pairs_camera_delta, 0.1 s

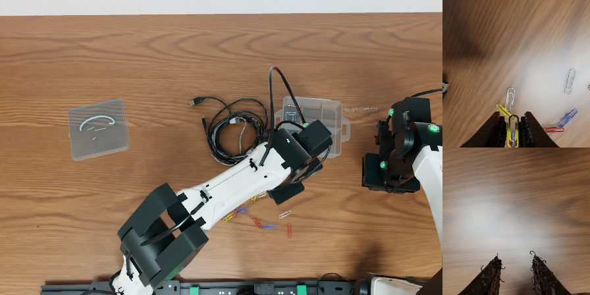R 332 77 795, 3 35 94, 99 12 -8, 17. L 123 83 835, 8 30 95, 48 82 -30, 7. Camera 897, -3 -34 -94

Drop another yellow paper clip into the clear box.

R: position x=+0 y=+0 z=+0 grip=+1 | L: position x=+7 y=-29 z=+11 rotation rx=+0.4 ry=-4.4 rz=-11.8 grip=-7
